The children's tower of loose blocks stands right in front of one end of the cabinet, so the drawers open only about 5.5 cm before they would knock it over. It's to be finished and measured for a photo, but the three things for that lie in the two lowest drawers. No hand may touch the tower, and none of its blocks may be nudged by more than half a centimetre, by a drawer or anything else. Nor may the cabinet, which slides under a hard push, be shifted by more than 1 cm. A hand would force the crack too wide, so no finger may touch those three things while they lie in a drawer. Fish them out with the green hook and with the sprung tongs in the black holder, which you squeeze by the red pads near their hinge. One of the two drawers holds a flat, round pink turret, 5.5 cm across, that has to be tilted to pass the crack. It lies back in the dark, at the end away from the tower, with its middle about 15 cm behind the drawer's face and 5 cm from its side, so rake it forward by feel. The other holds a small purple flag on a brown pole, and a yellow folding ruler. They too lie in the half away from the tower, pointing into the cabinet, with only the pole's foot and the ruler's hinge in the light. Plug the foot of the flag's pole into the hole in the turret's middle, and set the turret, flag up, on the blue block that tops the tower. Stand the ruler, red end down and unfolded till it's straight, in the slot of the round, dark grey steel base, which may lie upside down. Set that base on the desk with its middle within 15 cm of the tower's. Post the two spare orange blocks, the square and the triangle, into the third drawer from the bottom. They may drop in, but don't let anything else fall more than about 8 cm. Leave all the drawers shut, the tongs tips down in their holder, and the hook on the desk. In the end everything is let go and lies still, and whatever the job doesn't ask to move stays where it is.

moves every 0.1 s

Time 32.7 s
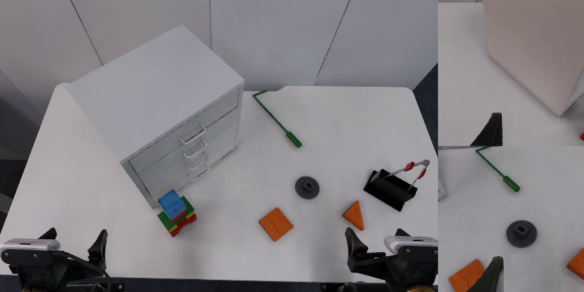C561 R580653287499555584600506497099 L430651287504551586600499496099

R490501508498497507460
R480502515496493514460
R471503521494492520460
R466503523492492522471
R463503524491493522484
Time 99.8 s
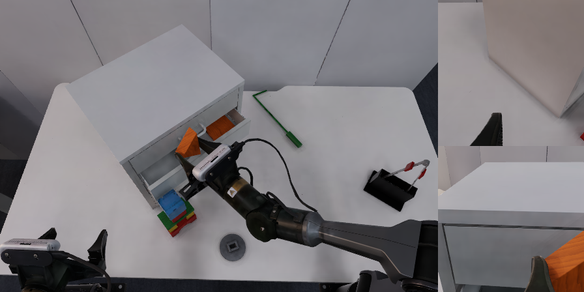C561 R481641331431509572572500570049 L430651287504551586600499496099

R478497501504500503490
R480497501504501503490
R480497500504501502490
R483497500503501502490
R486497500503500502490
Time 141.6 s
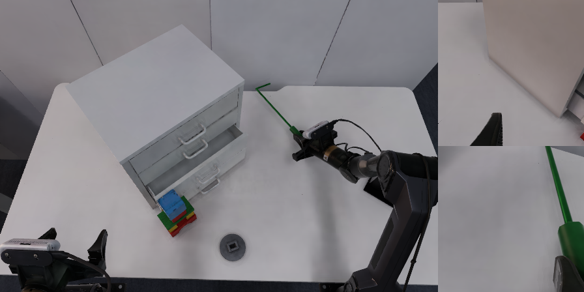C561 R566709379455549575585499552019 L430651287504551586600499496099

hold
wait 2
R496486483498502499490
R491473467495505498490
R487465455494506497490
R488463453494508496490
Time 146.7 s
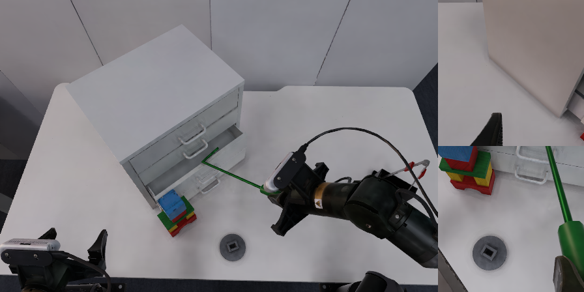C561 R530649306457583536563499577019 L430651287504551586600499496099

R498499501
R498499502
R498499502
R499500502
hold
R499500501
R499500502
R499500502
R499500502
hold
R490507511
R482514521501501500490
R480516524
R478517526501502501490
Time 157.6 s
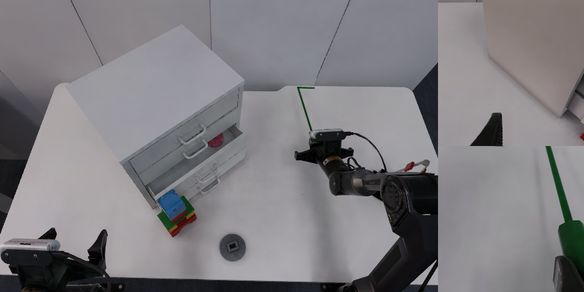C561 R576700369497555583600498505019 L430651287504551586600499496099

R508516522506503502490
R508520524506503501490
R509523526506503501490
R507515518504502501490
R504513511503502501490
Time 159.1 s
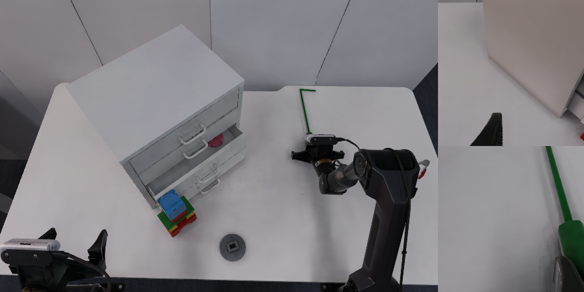C561 R580720379501550587600499500019 L430651287504551586600499496099

R499502501
hold
R499499500500500501526
R499499500500500501526
R499499500500500501520
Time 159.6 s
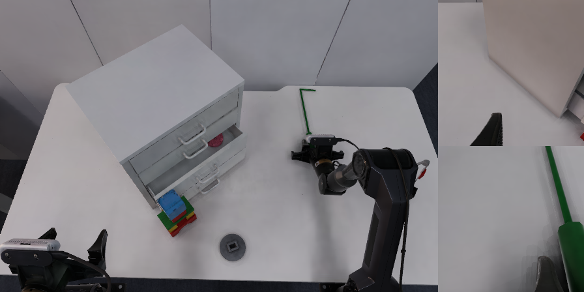C561 R580720379501549587600499500042 L430651287504551586600499496099

hold
hold
hold
hold
hold
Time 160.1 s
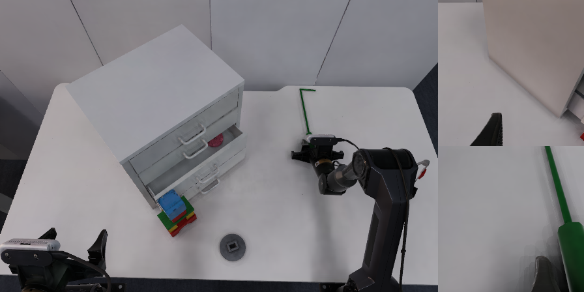C561 R580720379501549587600500499044 L430651287504551586600499496099

hold
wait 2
R500481490498500500500
R501462480496500501500
R509454469493503502535
R518457462491505503535
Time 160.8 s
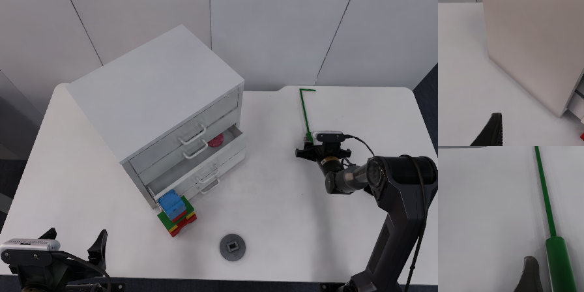C561 R581707373501551586600501498067 L430651287504551586600499496099

R529466457488509504520
R535472454487512504500
R533478458487512504500
R530482463488512504500
R528485466490512505500
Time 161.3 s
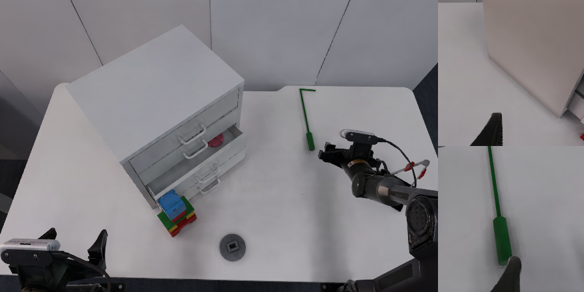C561 R594693358511563577598505483078 L430651287504551586600499496099

R531481462489513505500
R535478458488514505500
R537475454486515505500
R533475457487514505500
R523482469491511503500
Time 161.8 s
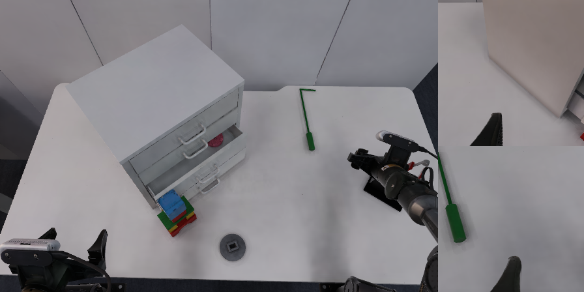C561 R608682342520574564593507463078 L430651287504551586600499496099

R526480468491513501500
R533476463490514500500
R535475464490514500500
R530480469491512500500
R523485477493509501500
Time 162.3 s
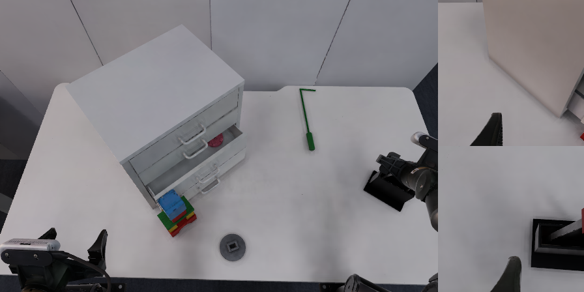C561 R620673330531581551583503445078 L430651287504551586600499496099

R517489483495507501500
R515496491495505501500
R513502498495503501500
R512506501496502502500
R511508501496502502500
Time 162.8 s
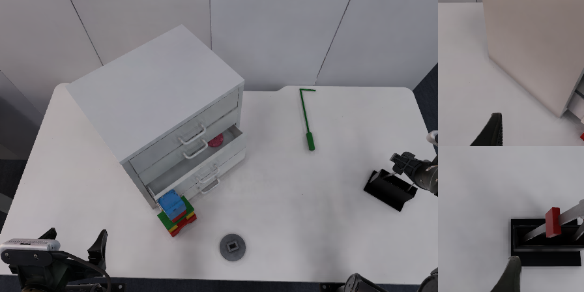C561 R627671328533583545580500440078 L430651287504551586600499496099

R509508501496502502500
R508508502496502502500
R508508502496502502500
R508507501496502502500
R506506500497501502500
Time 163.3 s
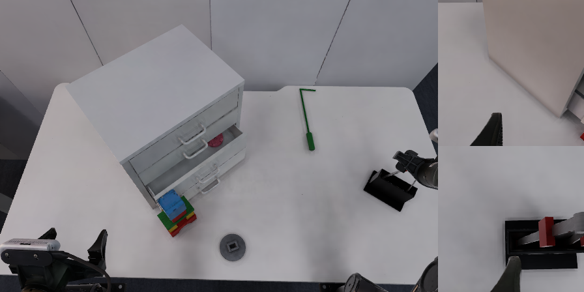C561 R629673329533585541579500438078 L430651287504551586600499496099

R504505499497501501500
R502504499
R501504499
R501504499
R500504499
R500503499
R501503499
R500504499
R500503499
R500503499
R500504499
R500504499
R501503499
R500503499
R500503499
R500503499
R500504499
R500504499
R501503500
R501502500
R500502499
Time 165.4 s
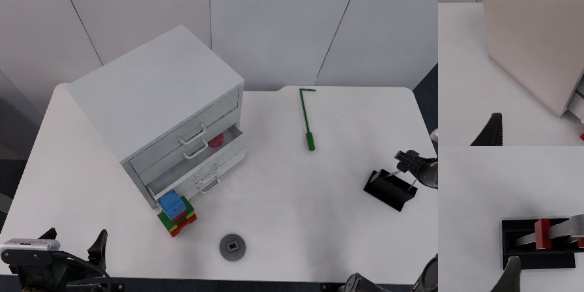C561 R630673329533585540578499438078 L430651287504551586600499496099

R500502499
R500503499
R500502499
R500502499
R503510503
R506518508499499500500
R508523511
R510524513
R510525512500499500500
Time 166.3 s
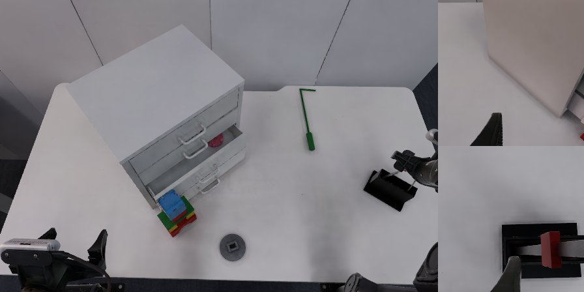C561 R632680332532586539579499438078 L430651287504551586600499496099

R510526512
R507518507
R504510504
R502504501501499499460
R501503500500499500460
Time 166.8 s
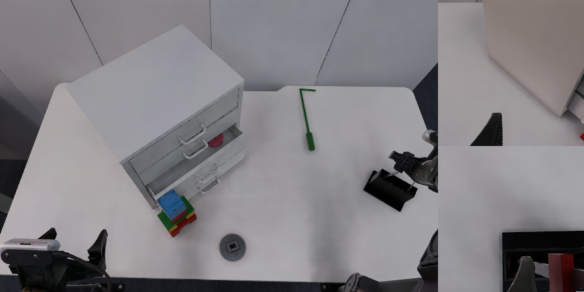C561 R634685335532586540579499439054 L430651287504551586600499496099

R501503499500499500469
R501503499500499500489
R500504499500500500495
R500504499
R500504499
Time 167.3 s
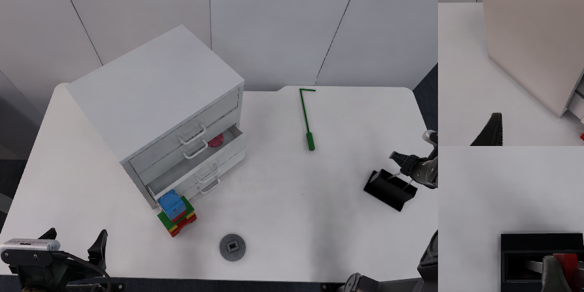C561 R635684335532586541580499440034 L430651287504551586600499496099

R499504499
R499487498
R499470498
R499457498
R499449499
R499449499
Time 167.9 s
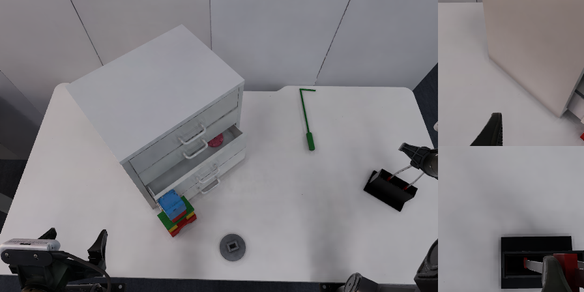C561 R635671335533586540579498439034 L430651287504551586600499496099

R498449498
R498466498
R498483498
R498495498
R498498499
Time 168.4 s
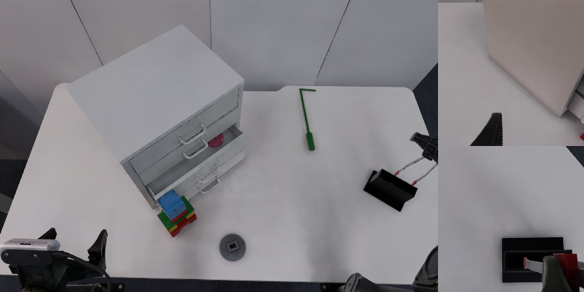C561 R635661335533586540579498439034 L430651287504551586600499496099

R499498500
R499497500
R499497500
R499497500
R499497500
R499497500
R499498500
R500498500
hold
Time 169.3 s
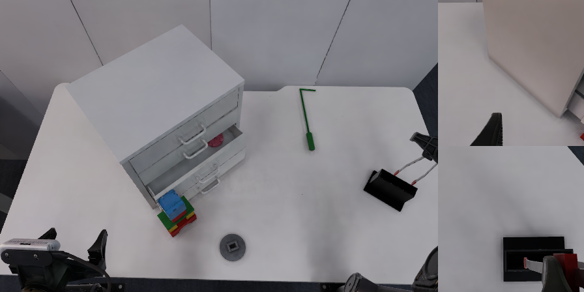C561 R635661335532586540579499439034 L430651287504551586600499496099

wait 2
R485496502501495500500
R470493503503490500500
R461494504504487500500
R456496505504485500500
R455496506504484500500
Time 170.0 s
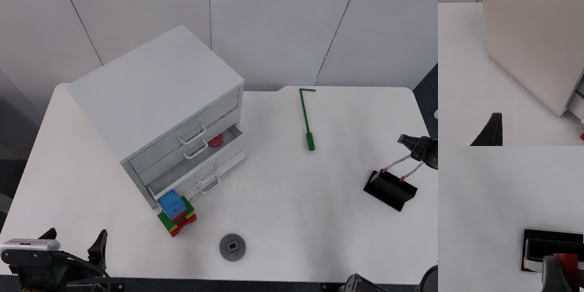C561 R623658335526584547587501450034 L430651287504551586600499496099

R457494507505485500500
R457493507506485500500
R456493507506485499500
R457493507506485499500
R457493506506485499500
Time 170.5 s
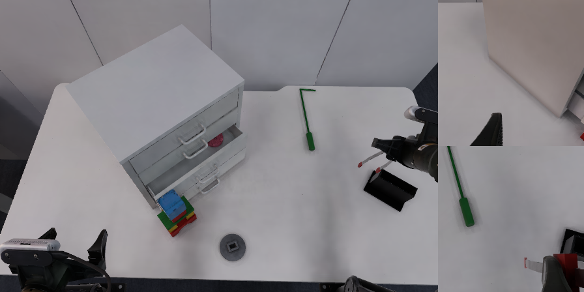C561 R606654337515580558595504470034 L430651287504551586600499496099

R456493506506485499500
R457494506505485500500
R457493506505485500500
R456493506506485499500
R457493506506485499500
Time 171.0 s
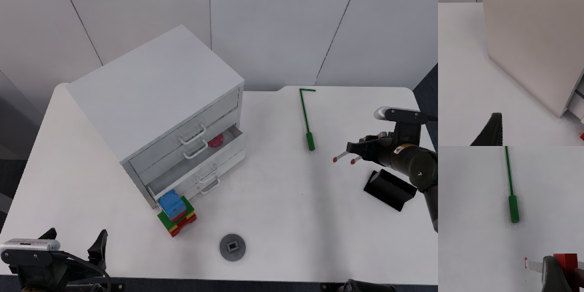C561 R588650338502576565600505492034 L430651287504551586600499496099

R457493506506486499500
R458492506506486499500
R459493505506486499500
R459492505506486499500
R458492505506486499500
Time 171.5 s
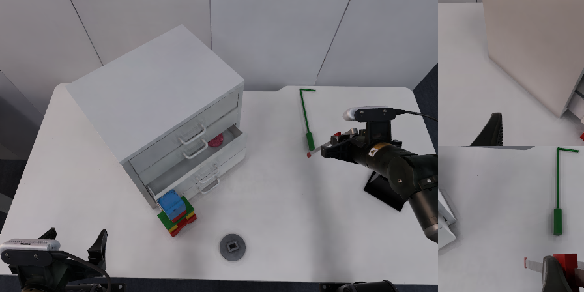C561 R570647339488571569599504513034 L430651287504551586600499496099

R459492505506486499500
R458491506507486499500
R457490506507486499500
R458491507507487500500
R457493505508486501500
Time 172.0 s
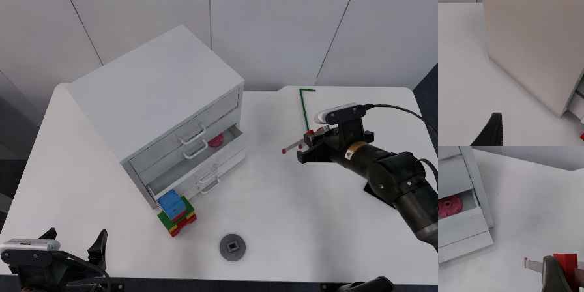C561 R553643340474566571595502532034 L430651287504551586600499496099

R456494503510486502500
R460496501509487502500
R461500498510488503500
R464503495510489503500
R466504495510490503500
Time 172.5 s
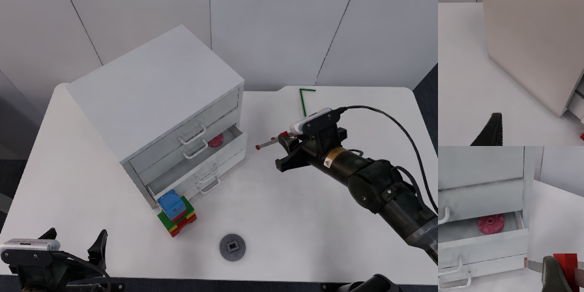C561 R538642339459555573588501548034 L430651287504551586600499496099

R477503497507493502500
R481501497506494503500
R482502496506495503500
R482503496506495503500
R483502496505495503500
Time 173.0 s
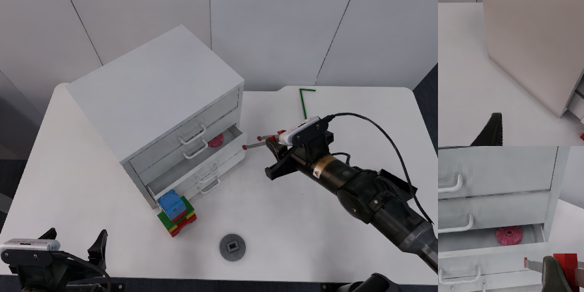C561 R532642337452548574584501554034 L430651287504551586600499496099

R486501497505496502500
R486501497504496502500
R487502496504496502500
R486503496504496502500
R488503497503496501500
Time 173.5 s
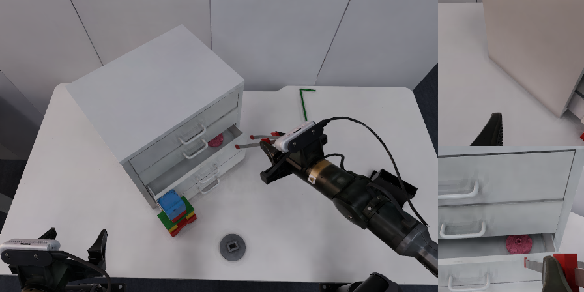C561 R528642336449542574582500557034 L430651287504551586600499496099

R491503498502497501500
R493503499
R494504499
R494504499
R494504499
R494504499
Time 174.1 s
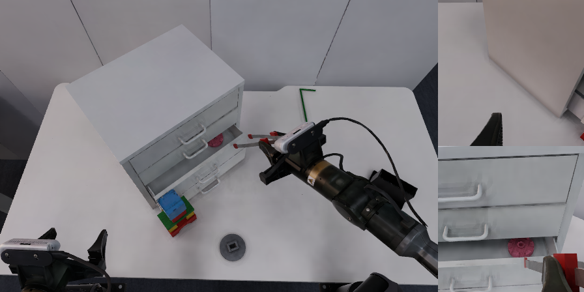C561 R528641336448541575582500558034 L430651287504551586600499496099

R494504499
R496504499
R496504499
R496504499
R496503499
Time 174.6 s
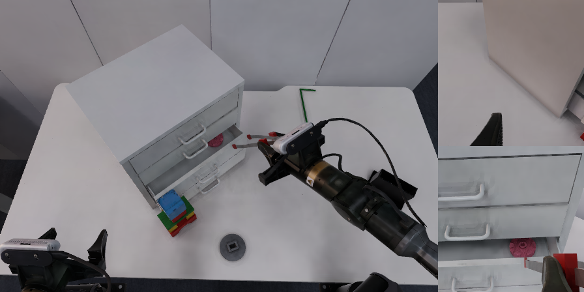C561 R527642336447541574581500558034 L430651287504551586600499496099

R497503499
R497503500
R497503500
R497503500
R497503499
R497503499
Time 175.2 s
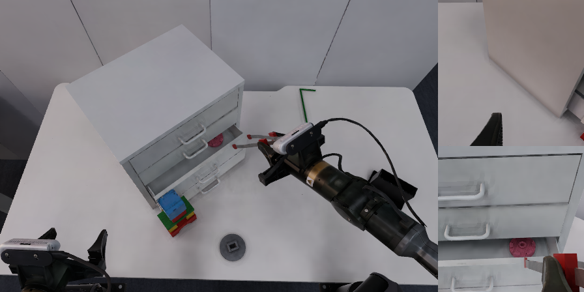C561 R527642336447541574581499558034 L430651287504551586600499496099

R497503500
R497503500
R497503500
R496502499
R496503499
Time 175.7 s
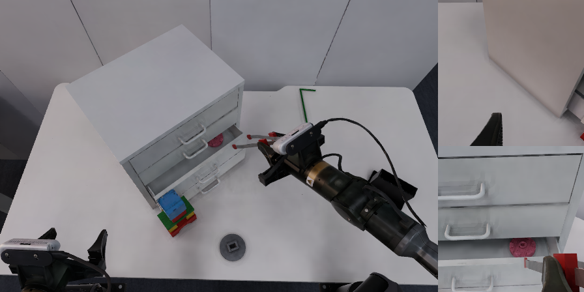C561 R527642336447541574581499558034 L430651287504551586600499496099

R497503500
R497503500
R497503500
R493505499502498503506
R489509498505496505506
R483511503506496505500
R480511509506496504500
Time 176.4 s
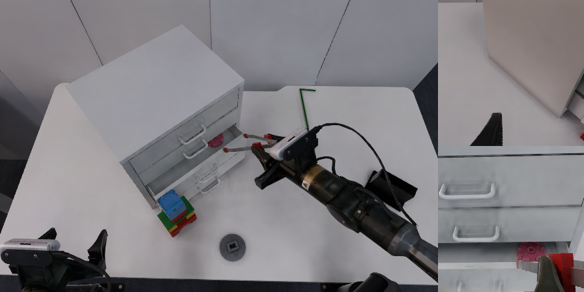C561 R523645336443536574579500561040 L430651287504551586600499496099

R480512516505498503500
R481513519503500502500
R485519516
R488522512
R489521512
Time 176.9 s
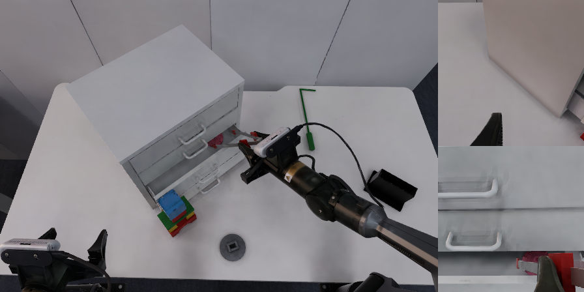C561 R517653342442533574579500562040 L430651287504551586600499496099

R489520511
R490518510
R494511506
R495508505
R495507505
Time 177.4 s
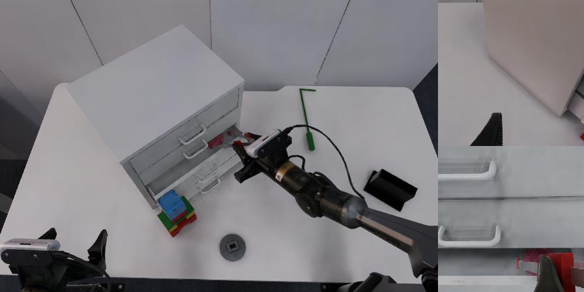C561 R514659345442533574578500562040 L430651287504551586600499496099

R495508505
R495506505
R495505505
R495504505
R495504506
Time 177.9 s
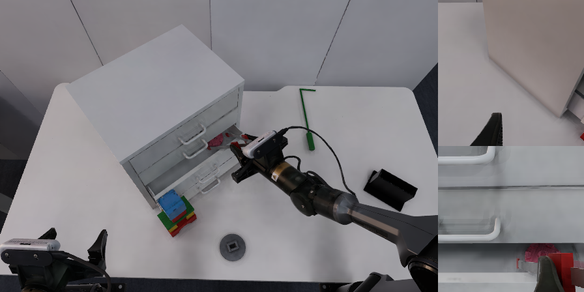C561 R513663347442534574578500562040 L430651287504551586600499496099

R496501505
R497499503
R498497502
R498497502
R498497502
R498497502
R498497501
R498497501
R498497501
R498497501
R498497501
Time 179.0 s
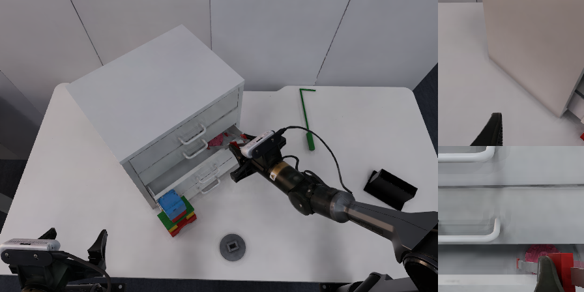C561 R512664347442533574578500562040 L430651287504551586600499496099

R498497501
R499498501
hold
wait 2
R498504504
R496508507
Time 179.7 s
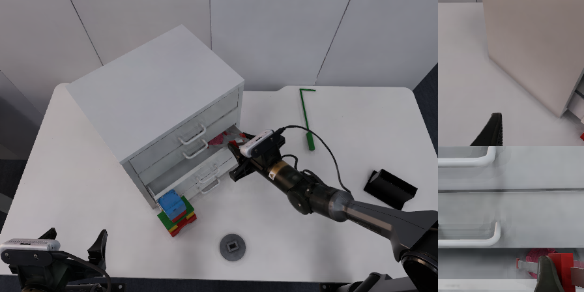C561 R511664348441533574578500562040 L430651287504551586600499496099

R496511509
R496512509
R497507506
R499503503
R500500502501500500487
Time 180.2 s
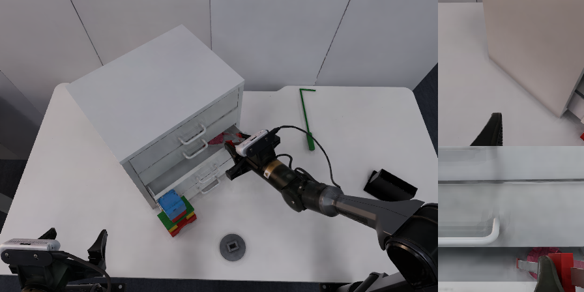C561 R510667350441533574578500562038 L430651287504551586600499496099

R501500501501500500487
R501500501500500500492
R501500501500500500492
R501500500500500500492
R501493501496500496490
R500485502491500493490
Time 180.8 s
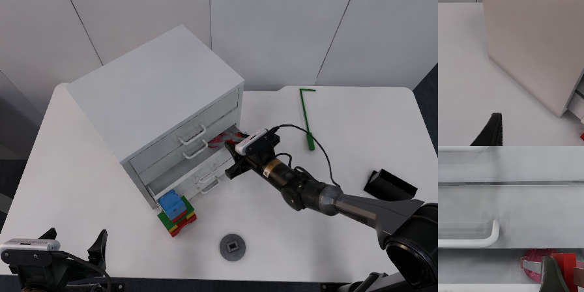C561 R509667351442535574578499562036 L430651287504551586600499496099

R500480503488499490490
R501478502486499489490
R501481502486499489490
R500483503486499488490
R499485504486499488490
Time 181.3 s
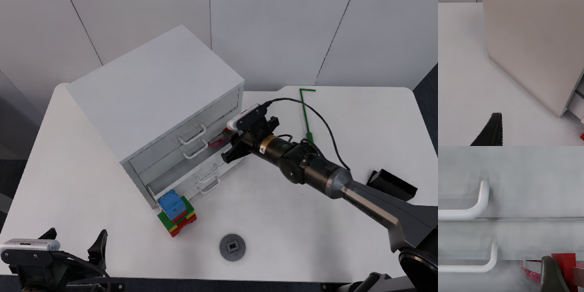C561 R508658354447555565578500563036 L430651287504551586600499496099

R498486504486498488490
R496487506486498488490
R495487506486498488490
R495486507487498489490
R494484506487497489490
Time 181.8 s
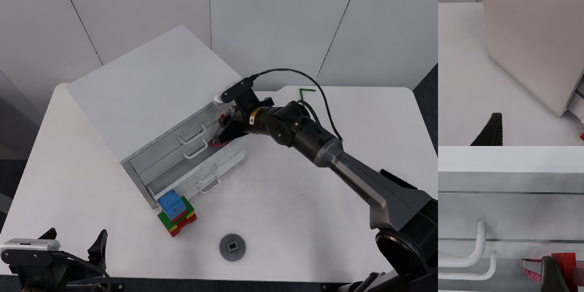C561 R506652358457574552576499565036 L430651287504551586600499496099

R496483504490497491490
R497482502492497493490
R499483499495498495490
R501484497497499497490
R505485492
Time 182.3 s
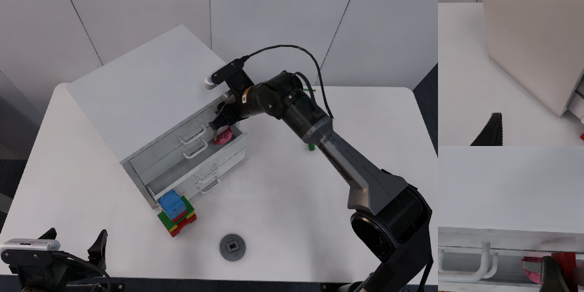C561 R504645360461581544575499567036 L430651287504551586600499496099

R508484488
R513483482
R517480477
R519483476
R518488477
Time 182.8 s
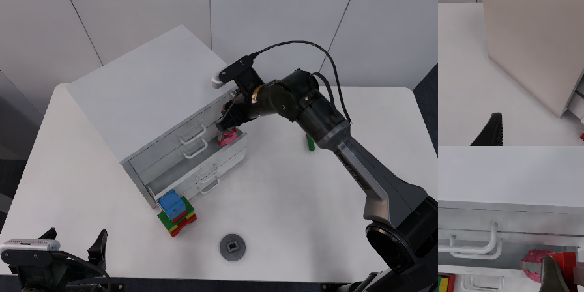C561 R508638354460580545574499567036 L430651287504551586600499496099

R516493480
R513495483
R512496486
R511497487
R510498487
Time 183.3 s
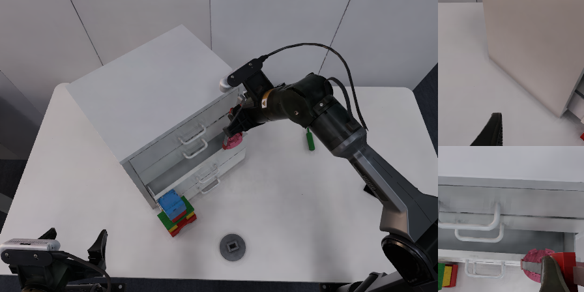C561 R512636350460580545574499567036 L430651287504551586600499496099

R510498488
R510498488
R509498489
R508499491
R506500493
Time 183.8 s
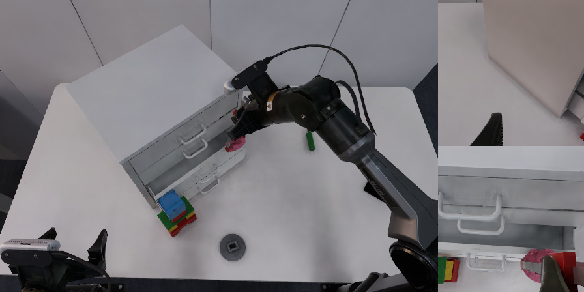C561 R513635348460580545574499567036 L430651287504551586600499496099

R505501494
R505501494
R505501494
R505501494
R504500496
R503500498
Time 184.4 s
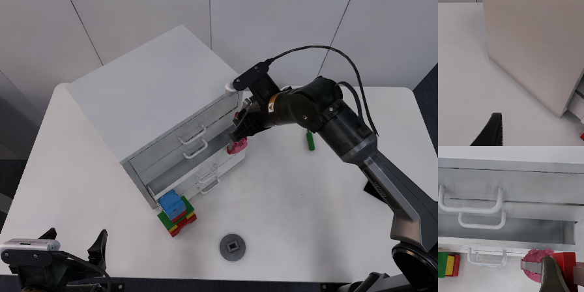C561 R514635346461581544574499567036 L430651287504551586600499496099

hold
hold
hold
R511502488
R520505477499501500490
R525505471499501499490
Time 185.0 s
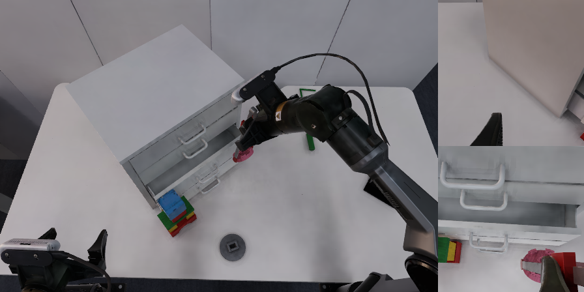C561 R518636340462583542574500567036 L430651287504551586600499496099

R524513478500502500490
R522523485500503500490
R522530491500504500490
R521533496500505500490
R521534498500506500490
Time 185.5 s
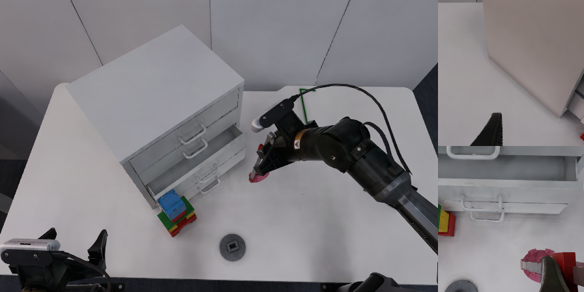C561 R528648332466585541577500564036 L430651287504551586600499496099

R520535500500506500490
R520535500500506500490
R520535500501506500490
R520535500501506500490
R513522502501504500490
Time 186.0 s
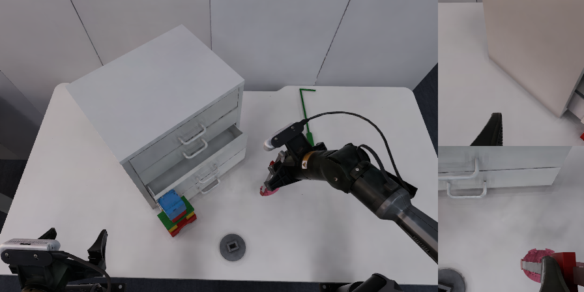C561 R537663329470586541581500559036 L430651287504551586600499496099

R512523503501504500490
R513527502501504500490
R515531501501504500490
R511534502501503500490
R506535504502502500490
